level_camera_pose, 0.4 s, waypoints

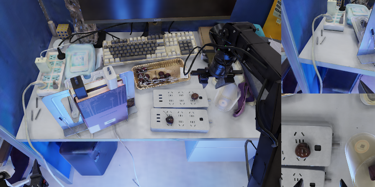R 242 603 448, -2 100 5, 100 2 1, 43. L -350 601 165, -20 27 94, 98 -1 21, 88. Camera 718, -1 82 57, 100 1 0
R560651362498600505600502501043 L412650291480527594598499521088

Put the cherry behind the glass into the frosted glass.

R551660362501600500600499500043
